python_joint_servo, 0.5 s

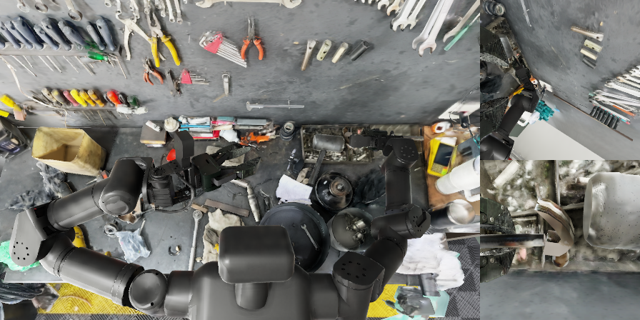R joints -46 -44 34 -44 36 -13 48, 613 -511 57, 49 0 -87, 87 -1 49, 18. L joints 98 107 132 -144 145 27 29, 339 -9 540, 45 -85 -29, -74 -53 41, 45. Camera 55 19 1273, 34 1 -94, 1 -100 -1
right.servo_j([-0.806, -0.771, 0.595, -0.764, 0.634, -0.225, 0.841])
right.gripper.move(0.018)
left.servo_j([1.713, 1.869, 2.304, -2.512, 2.524, 0.474, 0.506])
left.gripper.move(0.045)

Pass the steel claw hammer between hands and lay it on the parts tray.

right.servo_j([-0.819, -0.759, 0.602, -0.736, 0.639, -0.237, 0.830])
right.gripper.move(0.000)
